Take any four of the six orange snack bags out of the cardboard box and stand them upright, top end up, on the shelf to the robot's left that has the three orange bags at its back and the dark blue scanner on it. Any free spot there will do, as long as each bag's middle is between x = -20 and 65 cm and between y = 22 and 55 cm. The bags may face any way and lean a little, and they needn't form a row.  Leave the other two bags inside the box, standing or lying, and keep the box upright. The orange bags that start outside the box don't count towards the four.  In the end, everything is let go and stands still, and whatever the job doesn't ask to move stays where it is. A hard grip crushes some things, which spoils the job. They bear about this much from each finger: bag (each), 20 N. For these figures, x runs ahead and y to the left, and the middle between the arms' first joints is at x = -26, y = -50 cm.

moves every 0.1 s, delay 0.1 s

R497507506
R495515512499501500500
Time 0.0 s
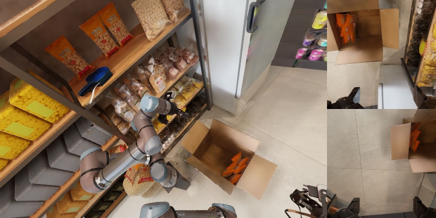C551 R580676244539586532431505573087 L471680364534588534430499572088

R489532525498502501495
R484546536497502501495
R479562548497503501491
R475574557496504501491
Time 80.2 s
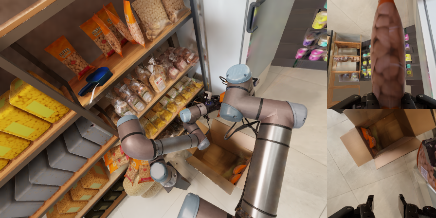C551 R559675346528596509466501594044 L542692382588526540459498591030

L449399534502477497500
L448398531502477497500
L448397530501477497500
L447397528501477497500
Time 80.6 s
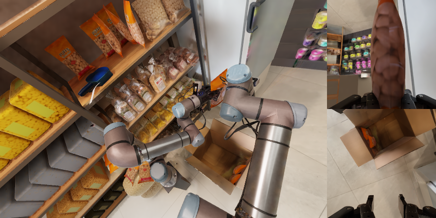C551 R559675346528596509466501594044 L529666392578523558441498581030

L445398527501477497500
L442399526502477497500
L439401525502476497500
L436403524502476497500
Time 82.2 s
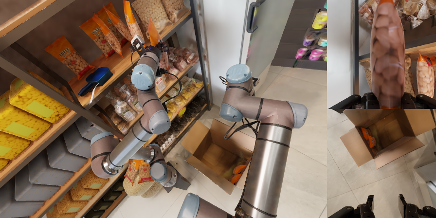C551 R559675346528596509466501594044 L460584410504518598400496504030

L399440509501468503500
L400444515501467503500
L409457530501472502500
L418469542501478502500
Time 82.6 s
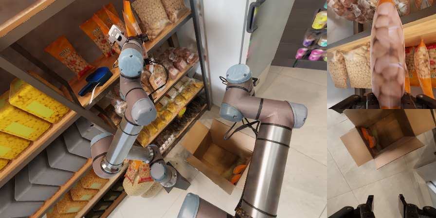C551 R559675346528596509466501594044 L436570413477517596403494478030

L431484556500484501500
L441495567500489501500
L450502573500492500500
L455507576500493500500
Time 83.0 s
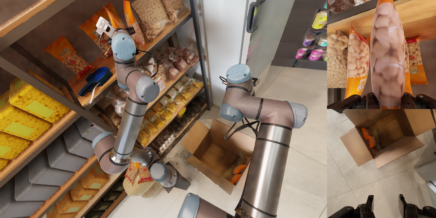C551 R559675346528596509466501594044 L417565427461517591408493462029

L463508566500495500500
L469508556501496500500
L479506539
L486504524
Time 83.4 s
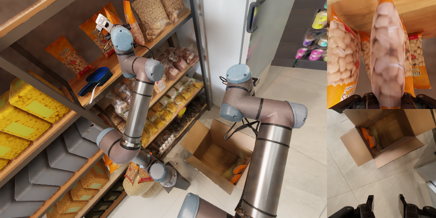C551 R559675346528596509466501594044 L409567443457517589409493458029

L492502513
L496501506
L498500503
hold
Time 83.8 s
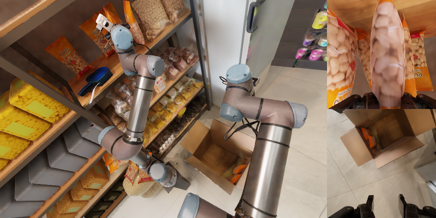C551 R559675346528596509466501594044 L407567446457517589410493457029

hold
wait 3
L501503500499501500500
L501507500
L501511501498502501500
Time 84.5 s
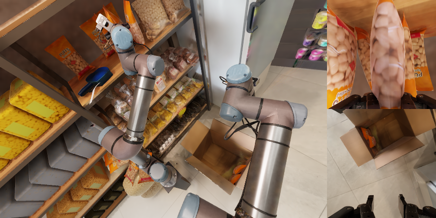C551 R559675346528596509466501594044 L407567446457517589410493458029

L500513500498502501500
L499511500
L499508500
L499504500499501500535
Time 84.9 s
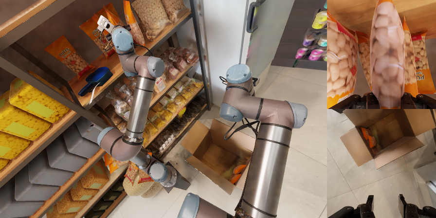C551 R559675346528596509466501594044 L407570446458518589409492459029

L499502499500501500535
L500501499500500500535
L500501499500500500535
L500500499500500500526
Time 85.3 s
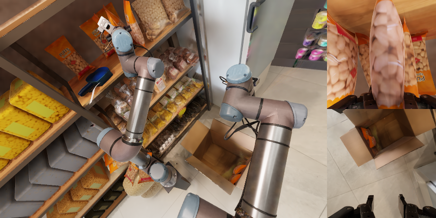C551 R559675346528596509466501594044 L407571446459518589409492460052

L500500500500500500512
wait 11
L504500490
L509500481
L518500461
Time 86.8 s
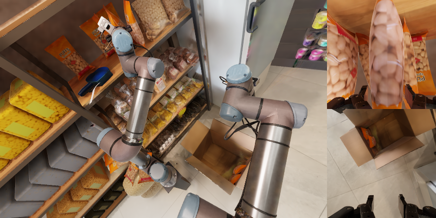C551 R559675346528596509466501594044 L408571446459518589409492460064

L525500444
L533500432500501500500
L538499424501503499500
L547497423502511496500
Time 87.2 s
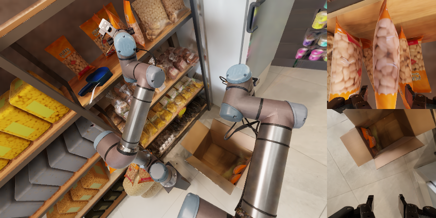C551 R559675346528596509466501594044 L414571432459518590409492460064

L554496423503518494500
L551496434503520493500
L545496445503520494500
L530498463502514495500
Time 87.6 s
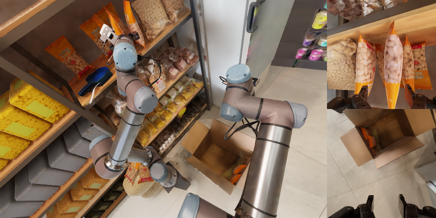C551 R559675346528596509466501594044 L427569415473518595404497473064

L518499477501509497500
L509500488500505499500
L504500494
L501500497
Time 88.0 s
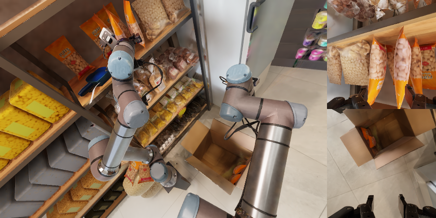C551 R559675346528596509466501594044 L431569409480517597402500480064

hold
hold
hold
hold
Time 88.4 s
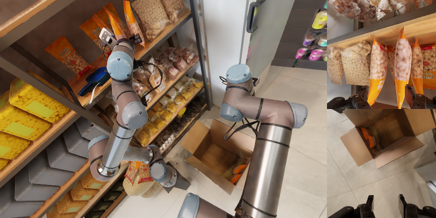C551 R559675346528596509466501594044 L431569409481518597402500481064

hold
hold
hold
hold
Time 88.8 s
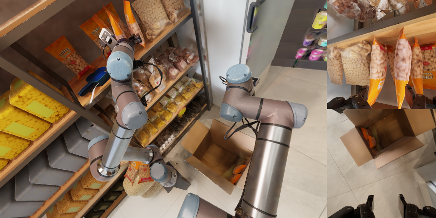C551 R559675346528596509466501594044 L431569409481518597402500481064

hold
hold
hold
hold
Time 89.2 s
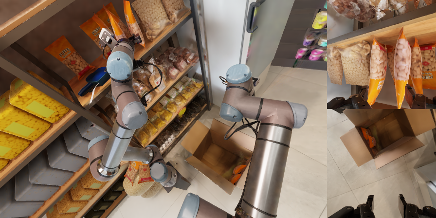C551 R559675346528596509466501594044 L431569409481518597402500481064

hold
hold
hold
hold
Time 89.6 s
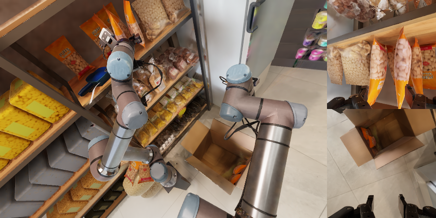C551 R559675346528596509466501594044 L431569409481518597402500481064

done
